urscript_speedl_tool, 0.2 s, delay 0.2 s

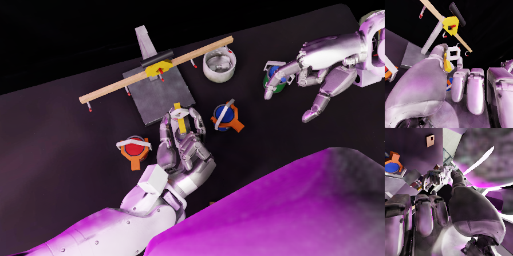R 190 552 239, -42 64 -64, 79 -8 -61, 68, tips -51 -60 196, -48 -144 201, -24 -81 96, -2 -80 90, 17 -88 80. L -28 619 246, -21 -34 92, 97 2 23, 38, tips -45 73 188, -44 127 194, -24 86 93, -4 87 86, 15 92 76. Camera 795, 0 94 33, 100 0 0

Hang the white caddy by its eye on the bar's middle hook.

speedl(in_tool([0.000, 0.000, 0.000, 0.00, 0.00, 0.00]), a=5) # right
rq_move(73) # right
set_thumb([0.000, 0.000, 0.000]) # right
set_index([0.000, 0.000, 0.000]) # right
set_middle([0.000, 0.000, 0.000]) # right
set_ring([0.000, 0.000, 0.000]) # right
set_little([0.000, 0.000, 0.000]) # right
speedl(in_tool([-0.006, -0.005, 0.079, 0.22, 0.02, 0.06]), a=5) # left
rq_move(186) # left
set_thumb([0.000, 0.000, 0.000]) # left
set_index([0.000, 0.000, 0.000]) # left
set_middle([0.000, 0.000, 0.000]) # left
set_ring([0.000, 0.000, 0.000]) # left
set_little([0.000, 0.000, 0.000]) # left
